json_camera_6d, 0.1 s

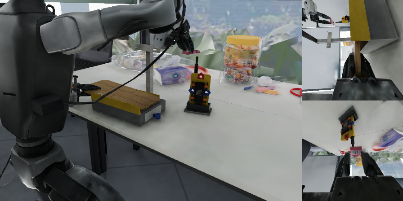R 115 -160 769, 47 64 61, -58 -30 76, 23. L -188 -37 865, 98 -3 19, -5 91 42, 7. Camera 359, 0 -92 -38
{"right": {"position": [0.115, -0.160, 0.769], "rotation": [-0.668, 0.708, -0.229, -0.580, -0.304, 0.755], "gripper": 0.023}, "left": {"position": [-0.188, -0.037, 0.865], "rotation": [0.189, 0.420, -0.888, -0.053, 0.907, 0.418], "gripper": 0.007}}

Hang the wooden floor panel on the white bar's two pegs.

{"right": {"position": [0.120, -0.149, 0.772], "rotation": [-0.662, 0.714, -0.226, -0.574, -0.290, 0.766], "gripper": 0.001}, "left": {"position": [-0.188, -0.037, 0.865], "rotation": [0.190, 0.420, -0.888, -0.052, 0.907, 0.418], "gripper": 0.000}}
